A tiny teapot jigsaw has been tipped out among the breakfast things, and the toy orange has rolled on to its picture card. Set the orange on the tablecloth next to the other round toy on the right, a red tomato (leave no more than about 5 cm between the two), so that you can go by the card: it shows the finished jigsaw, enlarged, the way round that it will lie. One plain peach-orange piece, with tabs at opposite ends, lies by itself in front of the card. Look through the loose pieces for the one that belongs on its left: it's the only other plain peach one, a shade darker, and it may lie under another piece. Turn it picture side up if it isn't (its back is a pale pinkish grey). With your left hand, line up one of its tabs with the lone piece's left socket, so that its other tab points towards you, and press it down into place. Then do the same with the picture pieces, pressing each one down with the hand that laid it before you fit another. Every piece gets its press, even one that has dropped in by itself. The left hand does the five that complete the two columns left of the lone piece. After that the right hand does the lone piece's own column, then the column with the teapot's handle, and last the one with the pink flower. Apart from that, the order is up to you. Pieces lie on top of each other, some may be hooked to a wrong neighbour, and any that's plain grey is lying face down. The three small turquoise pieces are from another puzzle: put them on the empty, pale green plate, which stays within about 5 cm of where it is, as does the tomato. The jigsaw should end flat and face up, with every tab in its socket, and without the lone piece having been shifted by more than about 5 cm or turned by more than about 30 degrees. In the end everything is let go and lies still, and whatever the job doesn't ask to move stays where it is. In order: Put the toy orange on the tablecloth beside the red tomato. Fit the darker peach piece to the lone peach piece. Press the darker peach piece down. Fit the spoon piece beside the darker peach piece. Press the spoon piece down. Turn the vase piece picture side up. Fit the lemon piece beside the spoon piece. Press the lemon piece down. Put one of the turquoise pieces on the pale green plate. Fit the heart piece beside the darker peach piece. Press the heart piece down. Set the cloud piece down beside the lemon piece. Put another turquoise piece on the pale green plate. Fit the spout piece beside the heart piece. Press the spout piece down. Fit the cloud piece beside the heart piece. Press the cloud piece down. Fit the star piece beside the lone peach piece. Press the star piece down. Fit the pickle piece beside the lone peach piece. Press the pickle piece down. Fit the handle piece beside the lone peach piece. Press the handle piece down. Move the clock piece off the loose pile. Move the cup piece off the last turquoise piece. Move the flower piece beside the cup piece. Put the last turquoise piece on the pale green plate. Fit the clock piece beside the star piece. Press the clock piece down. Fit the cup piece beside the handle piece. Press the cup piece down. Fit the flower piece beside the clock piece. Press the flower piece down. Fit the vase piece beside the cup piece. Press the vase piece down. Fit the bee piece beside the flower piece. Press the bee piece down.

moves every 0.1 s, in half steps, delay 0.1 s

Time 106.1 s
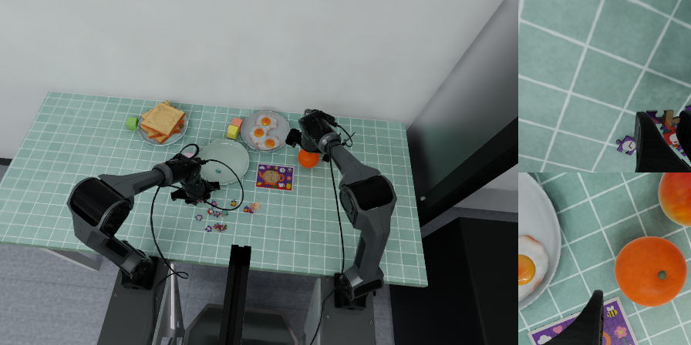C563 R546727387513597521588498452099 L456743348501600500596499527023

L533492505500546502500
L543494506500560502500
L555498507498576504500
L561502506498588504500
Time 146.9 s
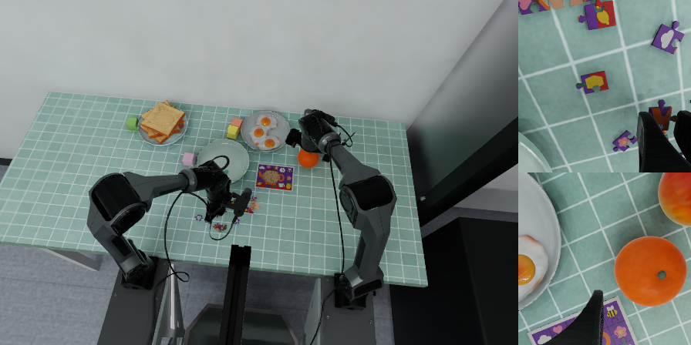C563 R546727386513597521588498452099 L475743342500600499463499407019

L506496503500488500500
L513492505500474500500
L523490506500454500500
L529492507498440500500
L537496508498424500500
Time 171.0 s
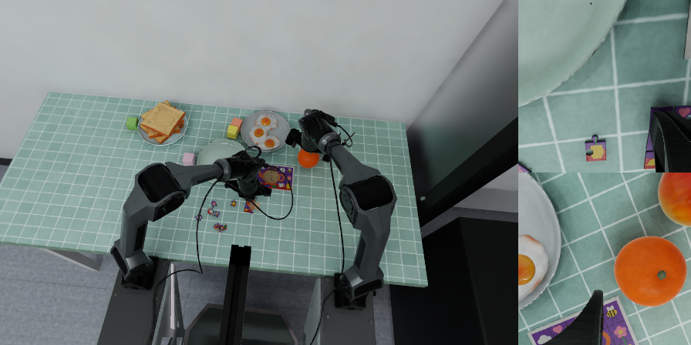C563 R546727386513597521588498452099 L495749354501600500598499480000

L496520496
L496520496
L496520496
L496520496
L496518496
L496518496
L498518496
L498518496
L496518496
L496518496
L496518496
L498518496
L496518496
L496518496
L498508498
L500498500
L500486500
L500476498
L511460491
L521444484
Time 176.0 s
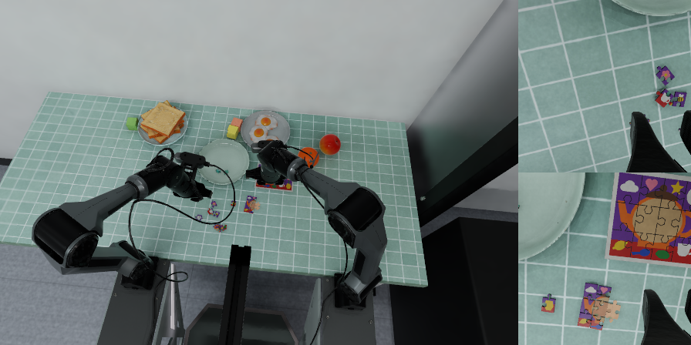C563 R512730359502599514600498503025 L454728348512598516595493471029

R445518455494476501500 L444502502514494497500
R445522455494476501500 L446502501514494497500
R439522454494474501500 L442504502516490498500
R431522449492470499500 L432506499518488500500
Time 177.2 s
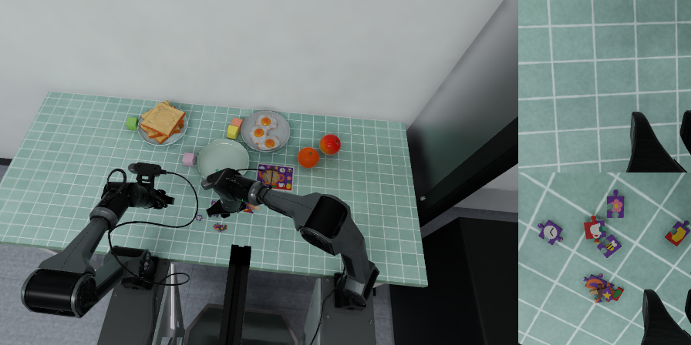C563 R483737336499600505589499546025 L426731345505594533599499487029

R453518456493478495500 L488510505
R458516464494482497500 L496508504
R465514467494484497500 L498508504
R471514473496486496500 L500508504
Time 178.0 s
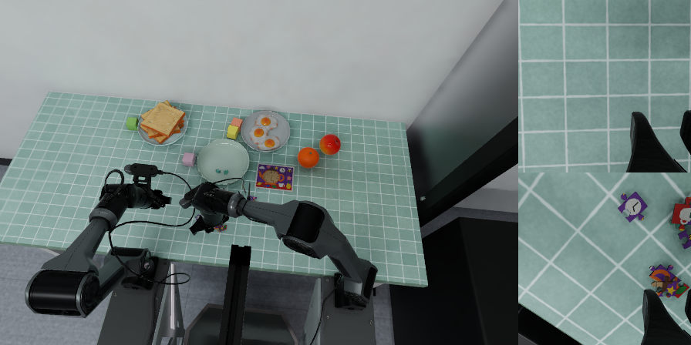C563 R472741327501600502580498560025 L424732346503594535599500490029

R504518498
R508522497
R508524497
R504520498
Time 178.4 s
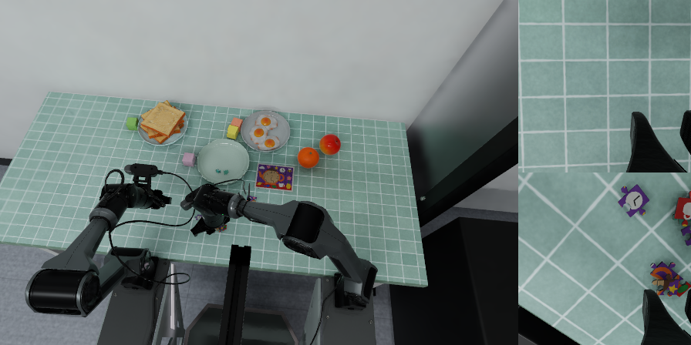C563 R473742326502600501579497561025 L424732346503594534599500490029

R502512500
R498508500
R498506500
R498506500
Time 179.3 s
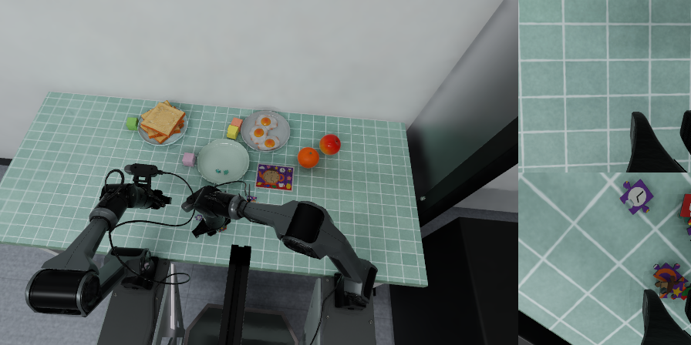C563 R473744326501600501579498562025 L424732346503594534599500490029

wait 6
R504506500
R508510499500498500500
R508512499
R508512499
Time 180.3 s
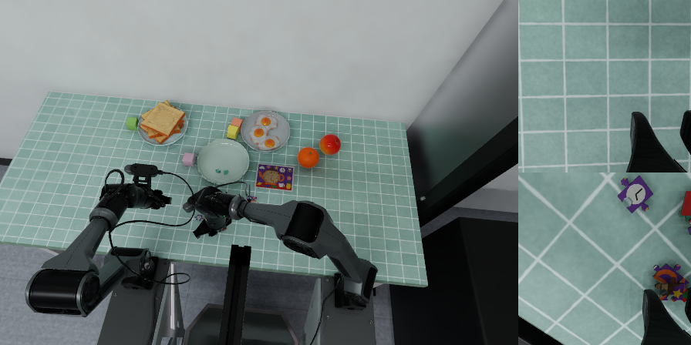C563 R474746326502600501579498562025 L424732346503594534599500490029

R506510501
R506508501
R506506501
hold
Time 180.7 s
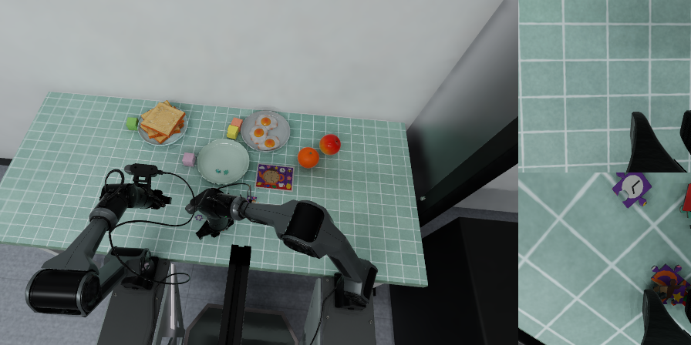C563 R475748326502600501578498562025 L424732346503594534599500490029

hold
hold
hold
hold
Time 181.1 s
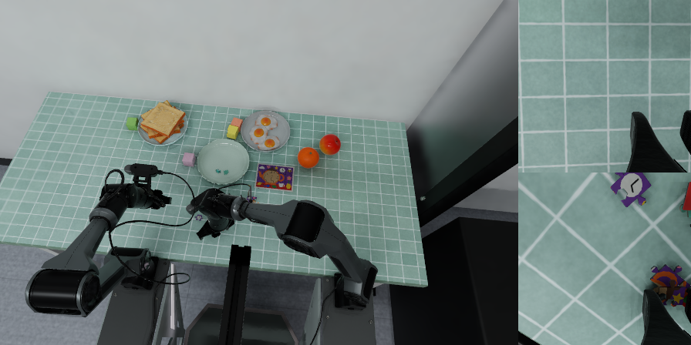C563 R476748326502600501578498562025 L424732346503594534599500490029

hold
hold
R500498500500500500490
R500498500500500500490
R500498500500500500494
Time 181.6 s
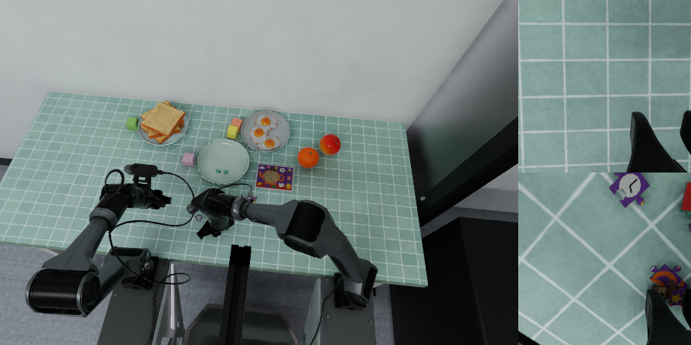C563 R476748326501600501578498562019 L424732346503594534599500490029

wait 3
R500494498
R500490500
R500480500
R498470500
R498462500
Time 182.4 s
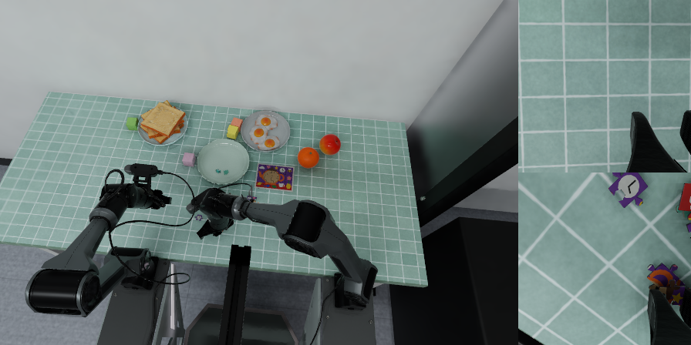C563 R476748326501600501578498562017 L424732346503594534599500490029

R496456500
R496466500
R496478500
R496488500
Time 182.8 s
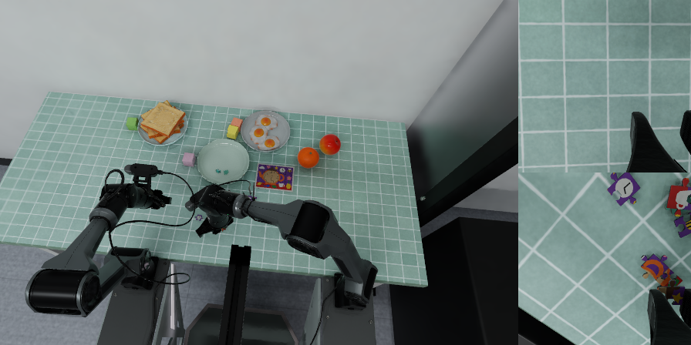C563 R476743326501600501578498562017 L424732346503594534599500490029

R496490500
R496492500
R496492500
R496492500
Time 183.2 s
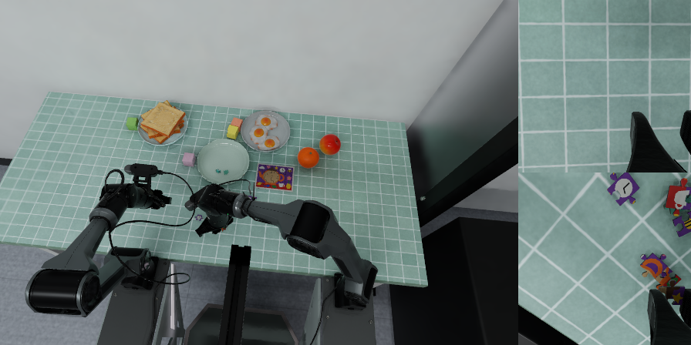C563 R476742326501600501578498562017 L424732346503594534599500490029

R498494500
hold
hold
hold
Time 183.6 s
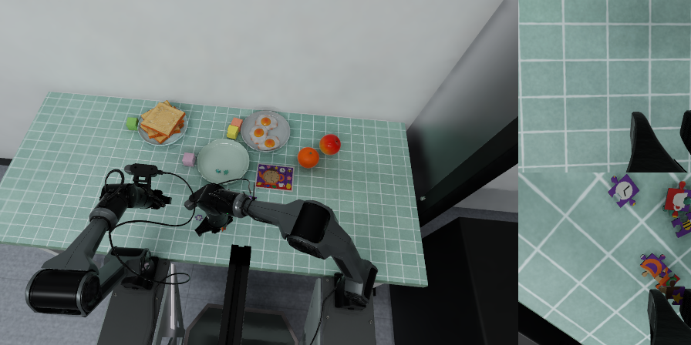C563 R475741327501600501578498562017 L424732346503594534599500490029

hold
R516498515500488498500
R531494529500478498500
R556494557500464498500
R578498573500454496500
R595504587500442496500
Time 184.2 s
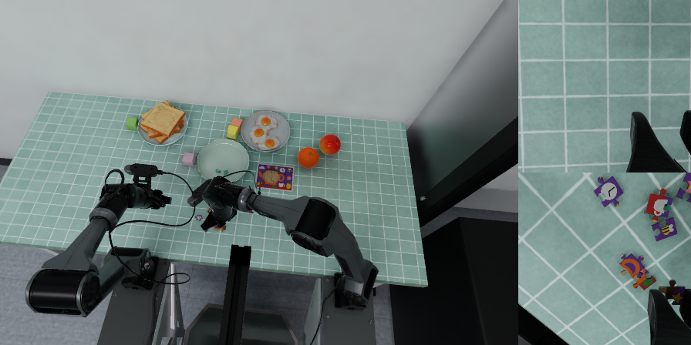C563 R478740330501600501572499570017 L424732346503594534599500490029

R602508592502436498500
R599510591502436498500
R591514589502438500500
R572516573502448500500
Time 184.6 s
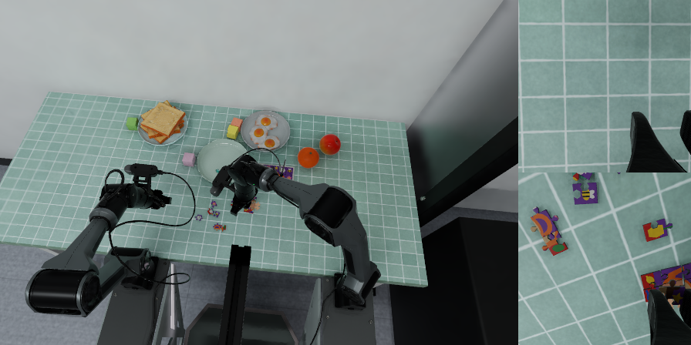C563 R497739347502600500542499591017 L424732346503594534599500490029

R558518559502458500500
R535524529502474500500
R519530506502488500500
R507532493
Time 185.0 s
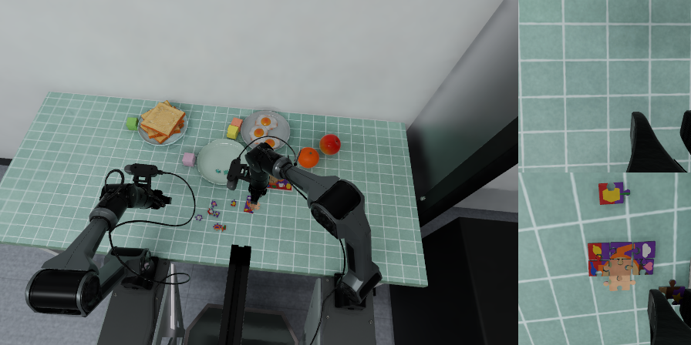C563 R505741356502600501521499598017 L424732346503594534599500490029

R503528492
R501520494
R500514496
R500512498
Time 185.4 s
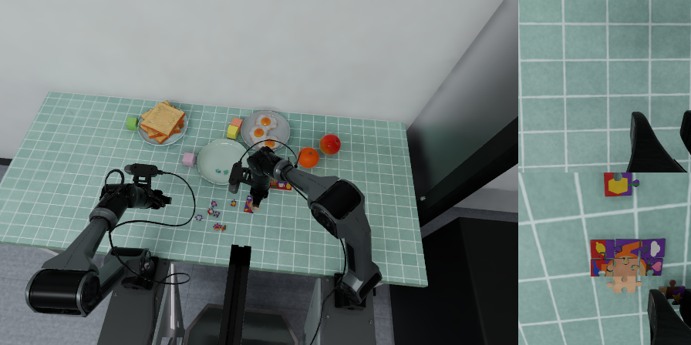C563 R506743355502600501521499598017 L424732346503594534599500490029

R500510500
R500510500
R500510498
R500508498
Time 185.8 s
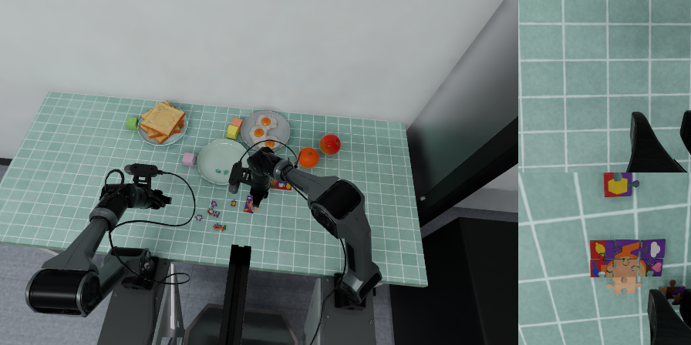C563 R506744355501600501521498598017 L424732346503594534599500490029

R502508498
R500504498
hold
hold
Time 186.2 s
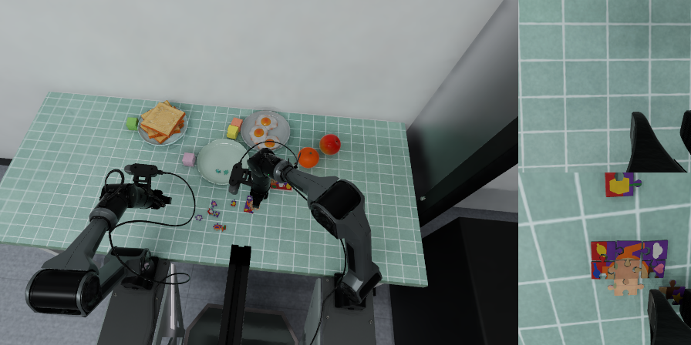C563 R506744354501600502521498598017 L424732346503594534599500490029

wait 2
R502508496
R501512492
R501512492
R501512492
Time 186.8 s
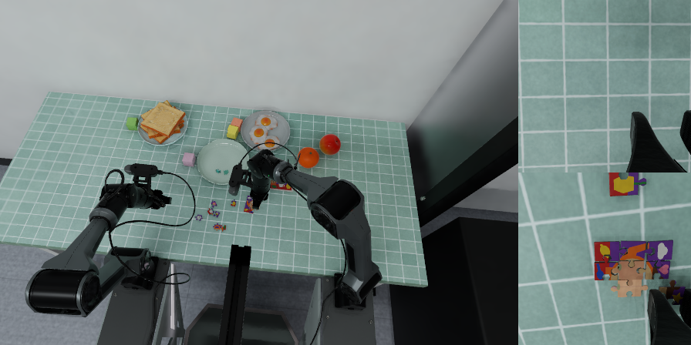C563 R506745354501600501521498598017 L424732346503594534599500490029

R501512494
R501512494
R499512494
R500508496
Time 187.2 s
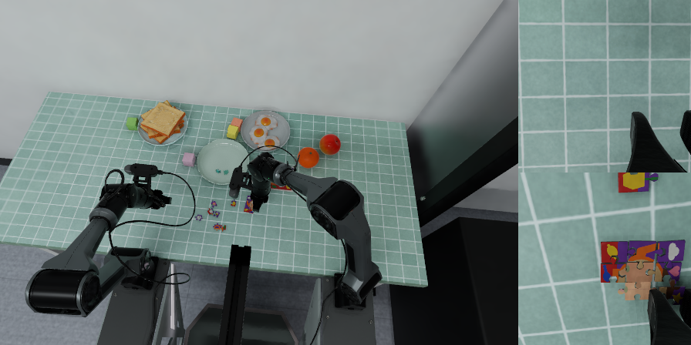C563 R506747352501600501521498598017 L424732346503594534599500490029

R500504498
hold
hold
R500502500500500500505
R502502500500500500505
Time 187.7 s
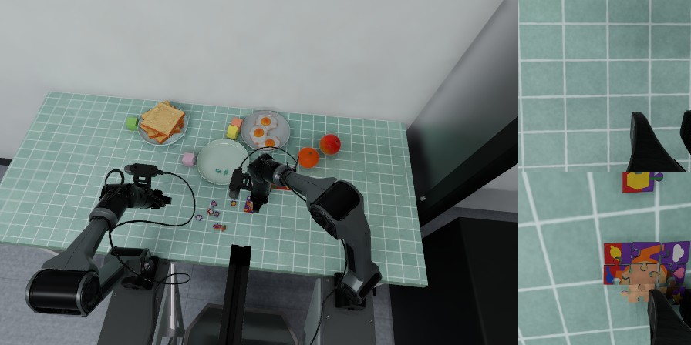C563 R506748352501600502521498598018 L424732346503594534599500490029

hold
hold
hold
hold
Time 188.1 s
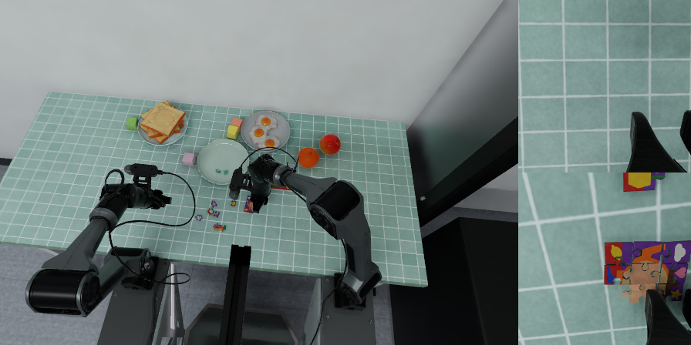C563 R506748352501600501521498598021 L424732346503594534599500490029

R500494500
R500490500
R500486502
R500482502
R498482504
R498484504
R496484502
R498486502
R498484502
R498484502
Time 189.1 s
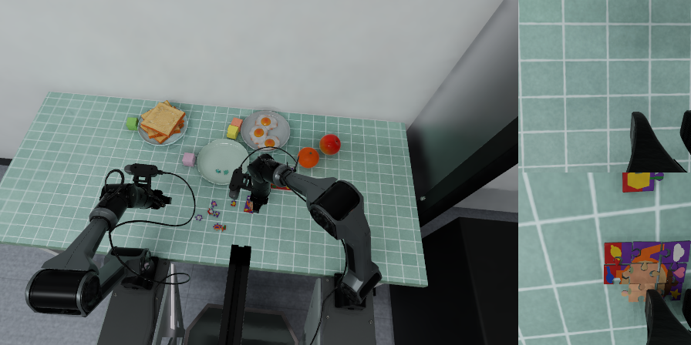C563 R506748352501600501521498598021 L424732346503594534599500490029

R498486502
R498490502
R498496502
hold
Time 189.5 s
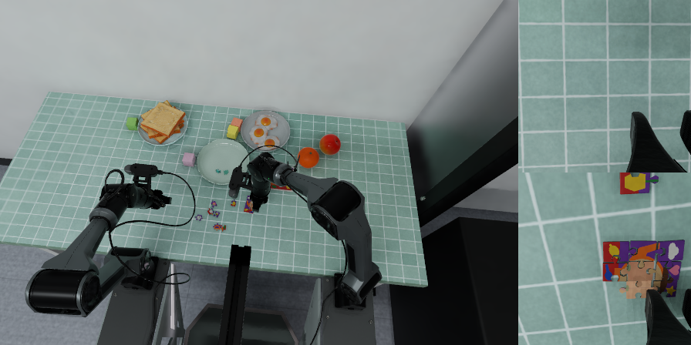C563 R506746352501600502521498598021 L424732346503594534599500490029

hold
hold
R502504500500500500478
R502510500500500500478
R500512500500500500491
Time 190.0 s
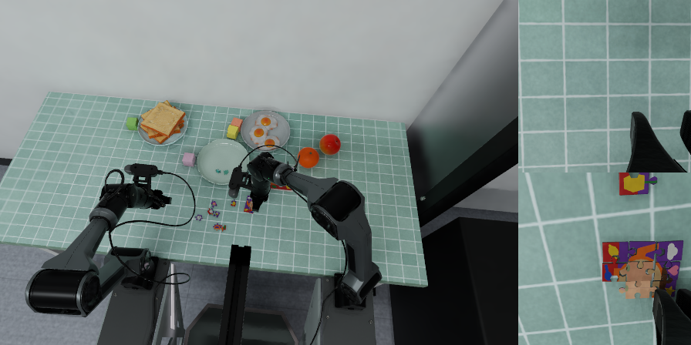C563 R506746352501600502521498598005 L424732346503594534599500490029

R500516500
R502520498
R502524498
R504528498
R506532495
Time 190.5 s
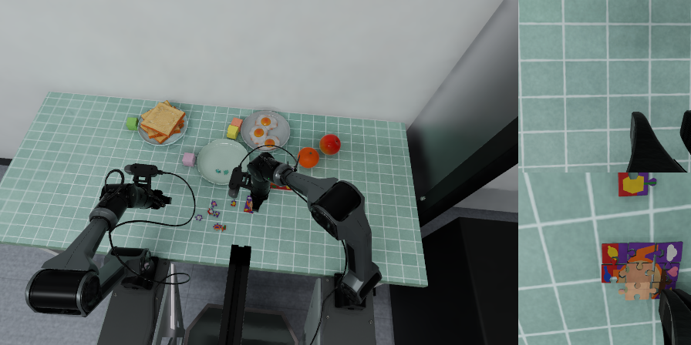C563 R506746352500600502521498598000 L424732346503594534599500490029

R505534493
R504530496
R504524496
R504520498
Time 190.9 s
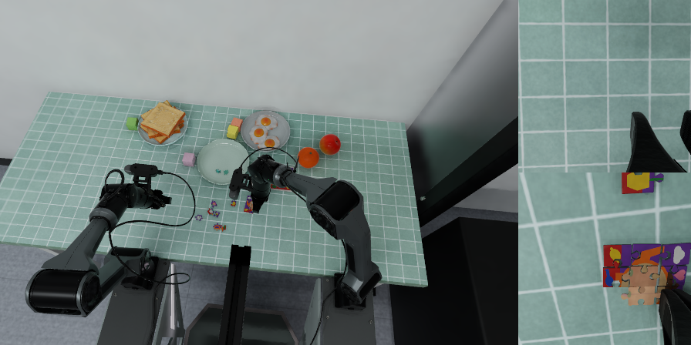C563 R506748352500600502521498598000 L424732346503594534599500490029

R504520498
R504520496
R504520496
R504518496
R504518498
R504518498
R504518498
R504516496
R504518496
R504518496
R504518498
R504518498
R504518498
R502508498
R500498498
R500486498
R500476498
R509458511
R516444521
R514450519
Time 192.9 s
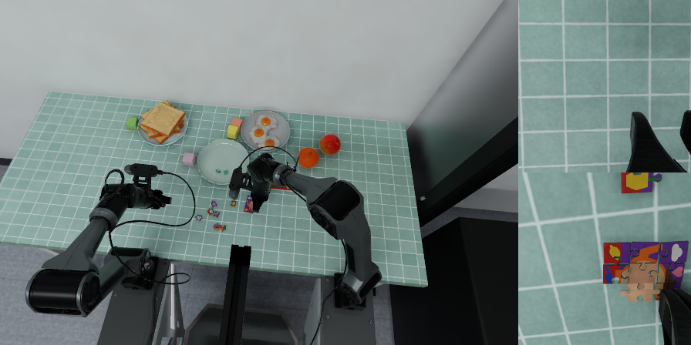C563 R506746352501600501521498598000 L424732346503594534599500490029

R512466515
R507480507
R504486504
R502486504
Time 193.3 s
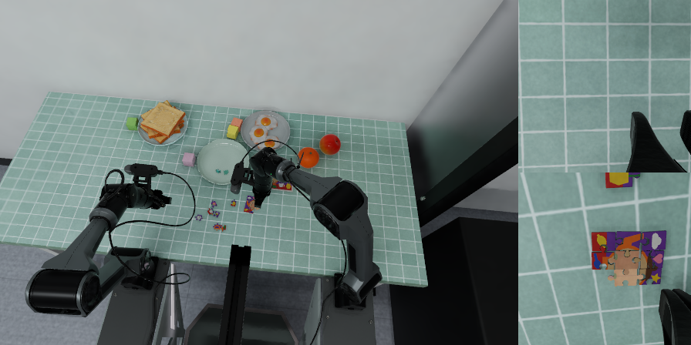C563 R507743354501600501521498598000 L424732346503594534599500490029

R502486504
R502486504
R500490504
R500496502
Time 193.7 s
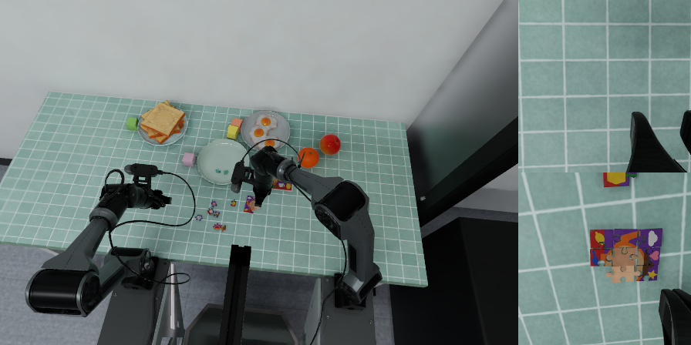C563 R508741355501600502521498598000 L424732346503594534599500490029

hold
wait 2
R476496482500496500527
R452494467500492500527
R416494440500488500519
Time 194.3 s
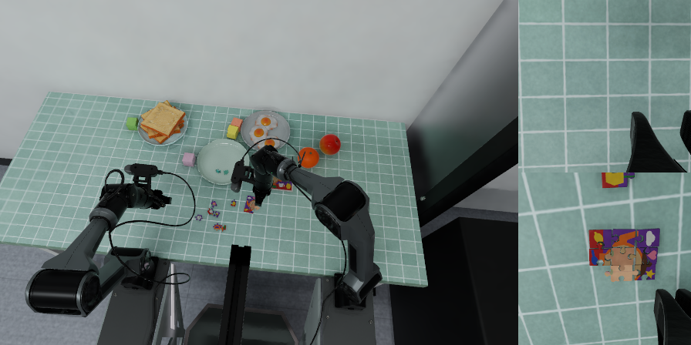C563 R507741354501600502520498598015 L424732346503594534599500490029

R387496419500484500500
R376508406498482500500
R374518402498482498500
R395524416496486496500
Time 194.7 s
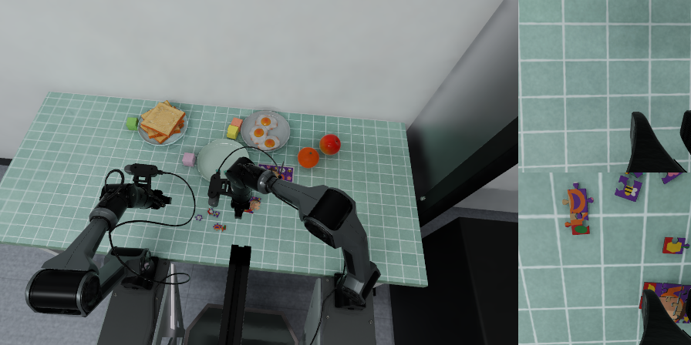C563 R489739343499600503509497600026 L424732346503594534599500490029

R412528428498490496500
R451530451498494496500
R481532470
R498530482
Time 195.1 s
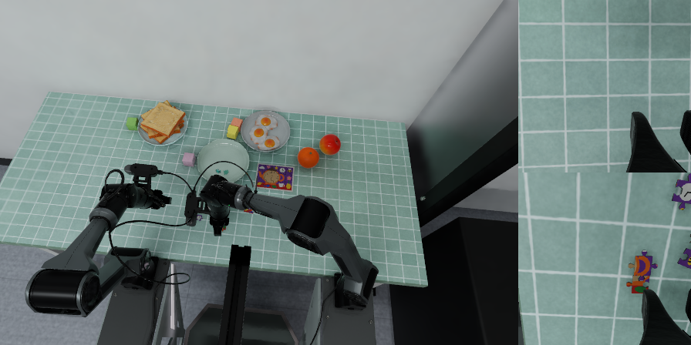C563 R476741332500600503502497600026 L424732346503594534599500490029

R505530485
R503528488
R501522490
R497516492
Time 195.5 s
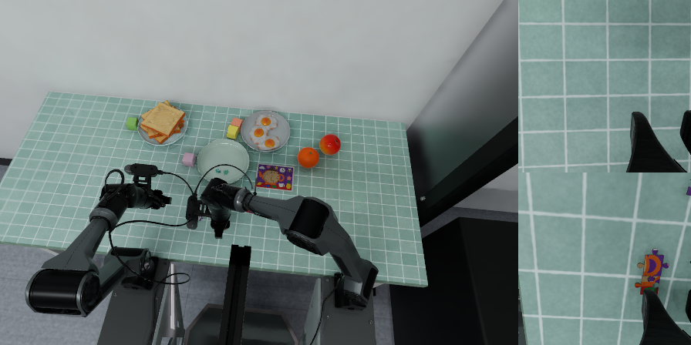C563 R477743331501600502502498600026 L424732346503594534599500490029

R497516492
R497516492
R497516492
R497514494
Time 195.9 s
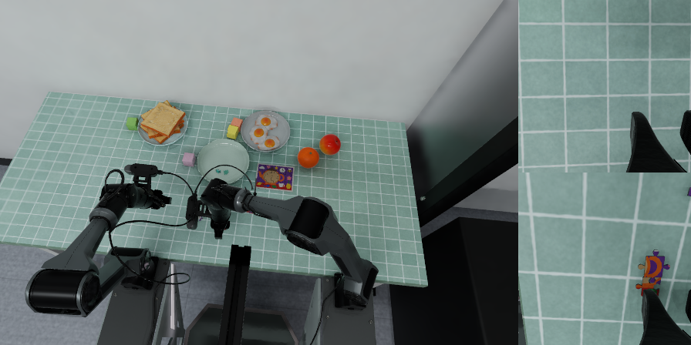C563 R477744331501600502503498600026 L424732346503594534599500490029

R500510496
R500506498
hold
hold
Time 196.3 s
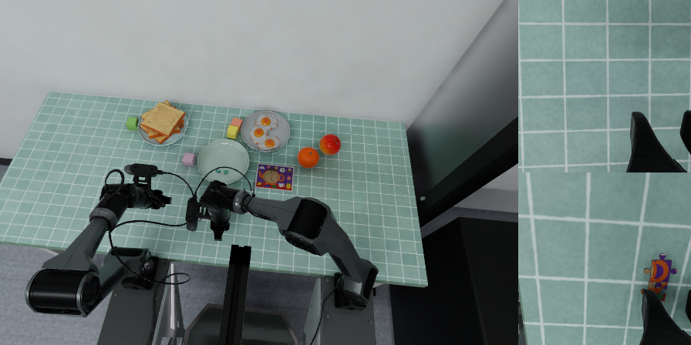C563 R477745330501600502503498600026 L424732346503594534599500490029

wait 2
R504506496500504500500
R503510492
R503512492500506500500
R501510494
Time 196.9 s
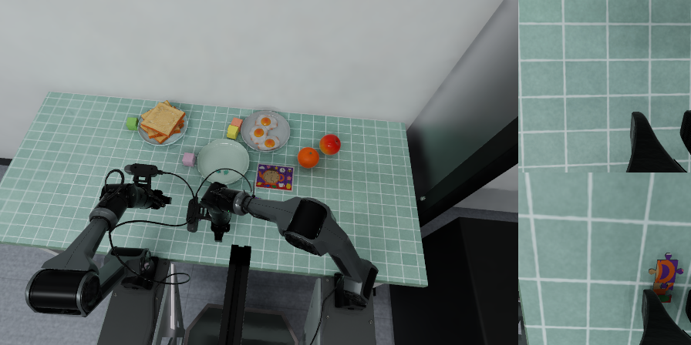C563 R477747329502600502505498600026 L424732346503594534599500490029

R501510494
R503510494
R503512494
R502508498
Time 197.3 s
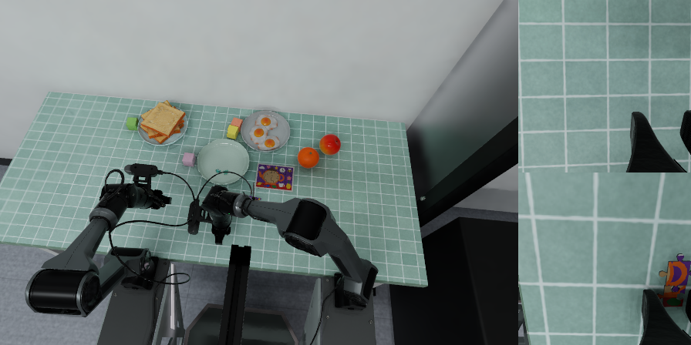C563 R478749328502600502506498600026 L424732346503594534599500490029

hold
hold
hold
hold
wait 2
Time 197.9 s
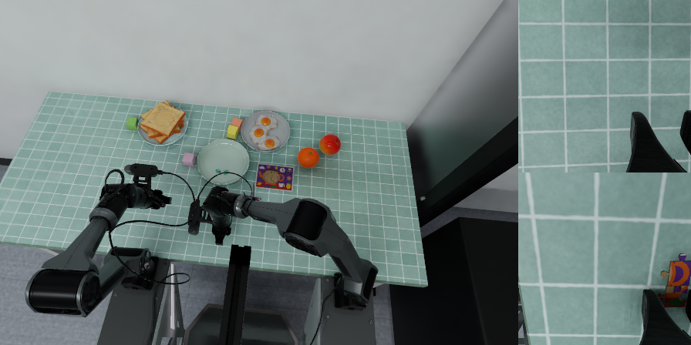C563 R478749328501600502506498600026 L424732346503594534599500490029

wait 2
R500502500500500500491
R500502500500500500491
R500502500500500500494
hold
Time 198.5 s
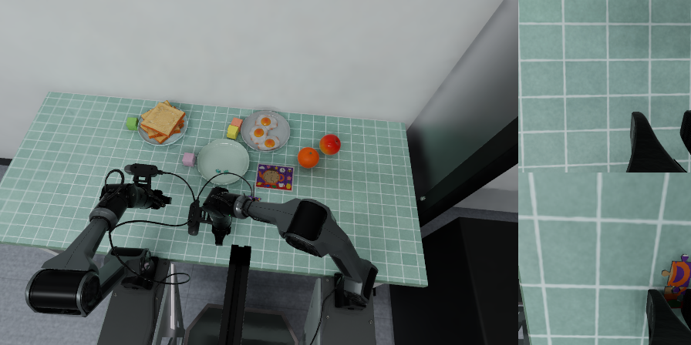C563 R477749328501600502506498600019 L424732346503594534599500490029

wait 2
R502498502
R502494500
R500484500
R500472500
R502462500
R500450500
R498452500
R496456500
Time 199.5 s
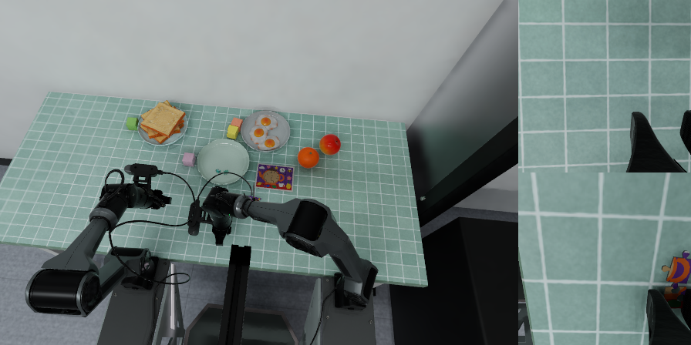C563 R478748327502600502506498600019 L424732346503594534599500490029

R496464502
R496468502
R496468502
R496468502
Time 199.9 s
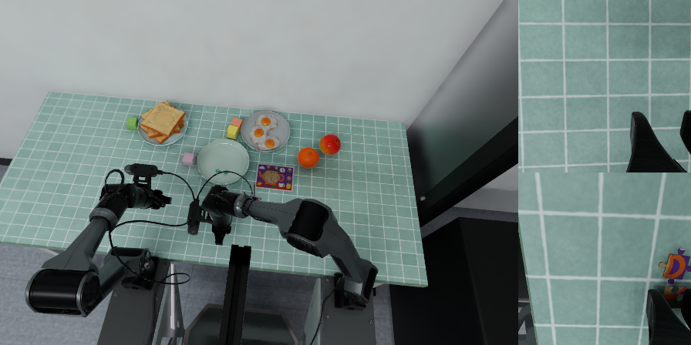C563 R478746327502600502506498600019 L424732346503594534599500490029

R496474500
R498484500
R498494500
hold
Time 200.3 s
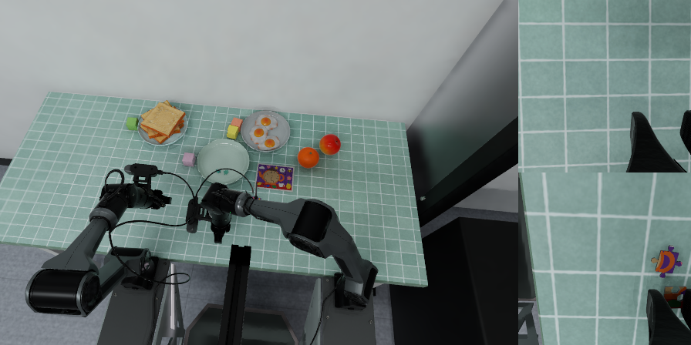C563 R477743328501600502506498600019 L424732346503594534599500490029

hold
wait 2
R507498505500514500500
R513494509498530500500
R526490516498556500500
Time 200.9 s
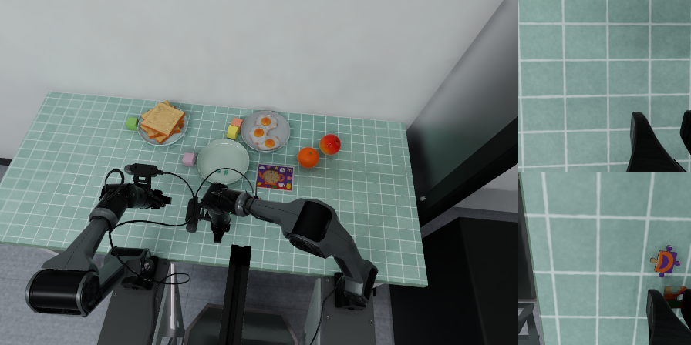C563 R477742328500600502509498600019 L424732346503594534599500490029

R537490525498574498500
R547494529496594498500
R554498533496606498500
R558502534496614498500
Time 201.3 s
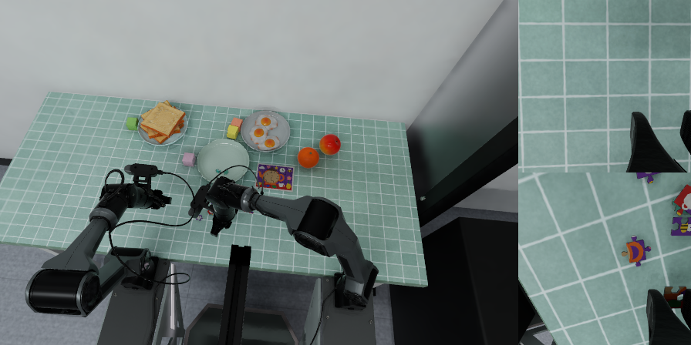C563 R481740331501600502547498588019 L424732346503594534599500490029

R558504534498618498500
R556506537498616500500
R556508537498616500500
R550510535500606502500
